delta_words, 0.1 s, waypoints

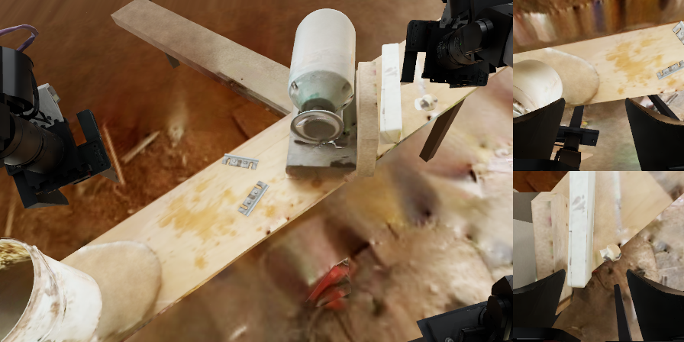R 253 515 479, 2 77 64, 99 10 -14, 87. L -345 441 259, -15 93 34, 92 -1 40, 85. Camera 670, -13 85 51, 99 15 0

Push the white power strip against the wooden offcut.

R right 2 up 25 away 6 tipaway 4 cw 2 open 1 L right 1 near 1 tipaway 0 open 1
